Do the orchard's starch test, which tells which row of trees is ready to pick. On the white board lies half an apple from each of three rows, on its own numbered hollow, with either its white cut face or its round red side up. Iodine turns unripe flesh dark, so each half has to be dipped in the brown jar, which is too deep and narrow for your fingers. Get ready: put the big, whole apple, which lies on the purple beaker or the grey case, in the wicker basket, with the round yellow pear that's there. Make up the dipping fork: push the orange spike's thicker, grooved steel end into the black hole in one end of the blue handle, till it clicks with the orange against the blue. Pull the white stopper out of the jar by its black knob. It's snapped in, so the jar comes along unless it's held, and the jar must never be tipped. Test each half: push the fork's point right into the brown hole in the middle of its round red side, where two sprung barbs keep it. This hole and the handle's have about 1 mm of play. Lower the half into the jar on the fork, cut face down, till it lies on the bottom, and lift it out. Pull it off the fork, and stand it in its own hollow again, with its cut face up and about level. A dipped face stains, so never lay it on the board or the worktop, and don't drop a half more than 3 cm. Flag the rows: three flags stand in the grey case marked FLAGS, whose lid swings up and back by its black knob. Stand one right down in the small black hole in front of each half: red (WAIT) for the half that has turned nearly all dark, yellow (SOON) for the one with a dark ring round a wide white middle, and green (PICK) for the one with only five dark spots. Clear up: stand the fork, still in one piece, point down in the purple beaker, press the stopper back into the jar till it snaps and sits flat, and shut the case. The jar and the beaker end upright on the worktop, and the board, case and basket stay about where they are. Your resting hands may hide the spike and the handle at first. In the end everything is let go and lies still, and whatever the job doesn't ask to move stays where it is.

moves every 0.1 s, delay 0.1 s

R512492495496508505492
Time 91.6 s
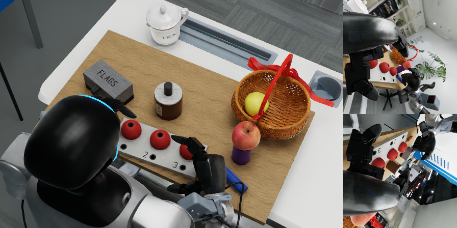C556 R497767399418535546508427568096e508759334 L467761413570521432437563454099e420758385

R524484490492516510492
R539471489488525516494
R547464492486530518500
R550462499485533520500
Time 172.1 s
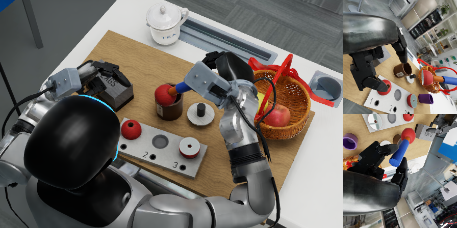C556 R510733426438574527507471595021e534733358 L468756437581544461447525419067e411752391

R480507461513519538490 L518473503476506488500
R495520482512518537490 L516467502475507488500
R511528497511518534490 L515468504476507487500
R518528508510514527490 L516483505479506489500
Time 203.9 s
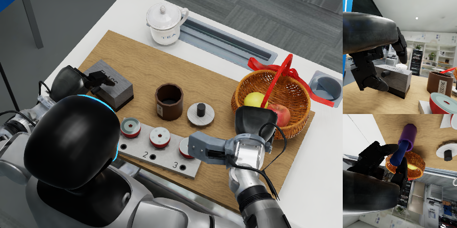C556 R538759411521595524495477597021e539728339 L454771450562567541445574461064e404746392

L480508502504494487505
L491506499501498495500
L499502498
L501502498
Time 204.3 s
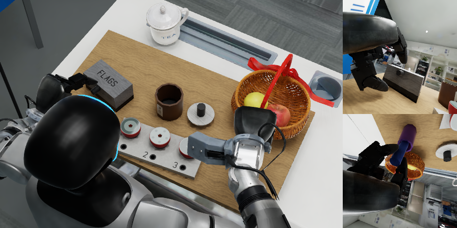C556 R538759411521595524494477597021e539728339 L447774452568555550461584461064e407748393

L502502498
L502502499
L501501499
hold
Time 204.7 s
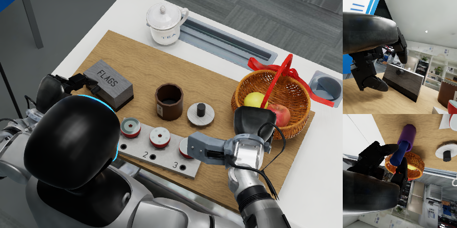C556 R537759411521595524494477597021e539728339 L447774451568555549461584461065e407748393

hold
hold
hold
R500500500500500500528 L506500506500500499472
R500500500501500500528 L512499513500500499472
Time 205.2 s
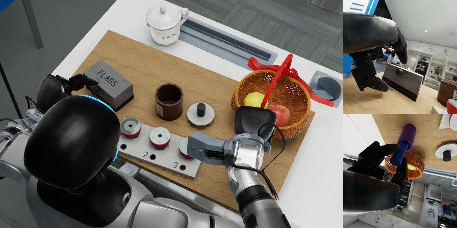C556 R537759411521595524494477597021e539728339 L447774451568554549461584461063e408748394

R500500500500500500521 L515499517498500501480
R500500500500500500515 L514501515496500503491
R499492496500500500511 L511495512489501508500
R497484493499500500508 L509488511484501511500
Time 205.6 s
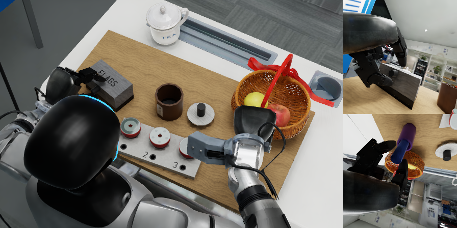C556 R538759411522595525494476597037e540727339 L453774457567560545457580457041e411747398

R491474491499500500507 L510479512482502512500
R488469490498499501506 L511476514481502512500
R471473495495496502506 L514477518481501513500
R456479500491494504505 L517476521482500514500
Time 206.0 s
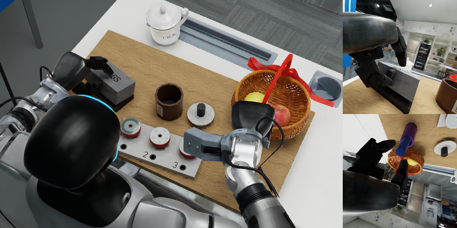C556 R534750409522595523493478597039e540724339 L456769460557577528445562444041e409744400

R456501520489493504505 L520481524483499516500
R468520536487495503505 L521487524483498517500
R482536547487497501505 L521496525484496518500
R492541549488498500505 L520503525485494520500
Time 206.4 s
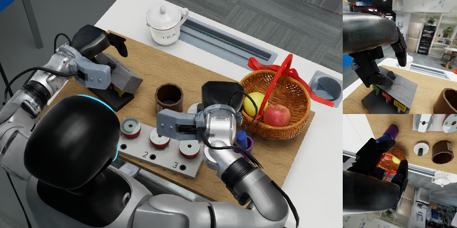C556 R518748418514598516483486598039e538725354 L465762468542590512435538435041e417739409

R496542548490497500505 L517509525492490521500
R497540548492498500505 L515512524499487522500
R499533538493498500505 L510512520505488520500
R501526530495499500505 L507509517508489517500
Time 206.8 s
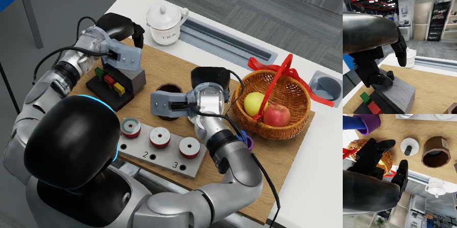C556 R513764438512599505478498598039e528729371 L474764477516598508436517425041e433732417

R505514516497500500505 L501504511506493510500
R504506507499500500505 L498501506503496506500
R503500501500500500505 L498498503502499503500
R499499501500499500505 L498498503
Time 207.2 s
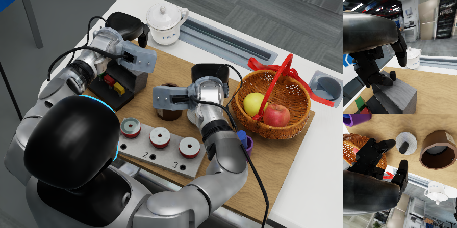C556 R515768441513599502479500598039e523730376 L474766479509599513439515422041e439731417

R499499501500500500505 L499497502
R499499501 L499497502
R499498501 L500497501
R499499501 L501497501
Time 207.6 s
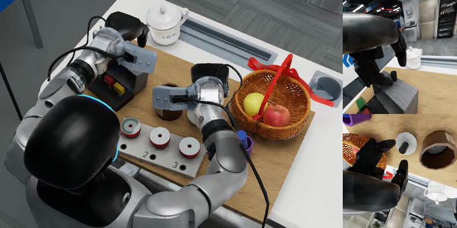C556 R515767442513599502479500598039e523729376 L474766479507599513439515422040e439730417

L501497501
L501497501
L501498501
L501498501
hold
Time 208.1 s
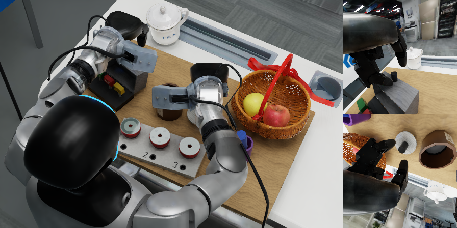C556 R515767442513599503478500598039e523729376 L474766479506599514439515422040e439730417

hold
hold
R501511501 L502491501
R502523503501500500500 L504481503
R503530502 L497479497499501499500
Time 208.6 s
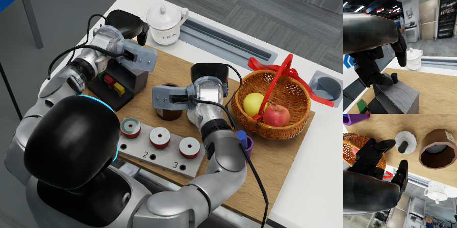C556 R514770443513599504478499598039e522730377 L474763480506599514439515422040e437730418

R506531500 L487482490498502499500
R506520498 L473489479498505499500
R504511497 L466494470497508498500
R502505497 L470503466497509497500
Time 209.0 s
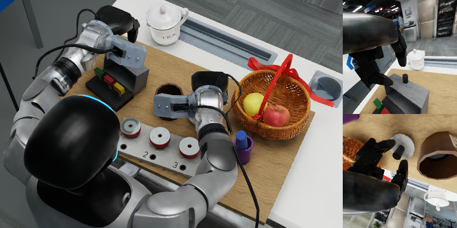C556 R515777443512599504479499598039e519733378 L466760476504599512437512424040e428732416

R502504498 L479507465497509496500
R502504498 L489511470497507496500
R501504498 L493511476498505496500
R499502498 L499505488500503496500
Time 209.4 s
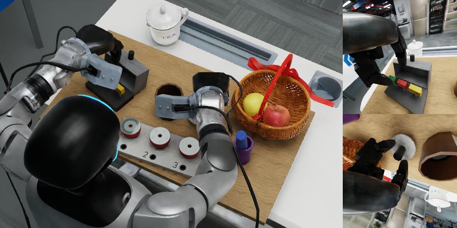C556 R516777443513599504479499598039e519733378 L457765464506600506430509429040e414736410

R500501499 L498499496
R499501499 L498497501
L497498501
L497499501
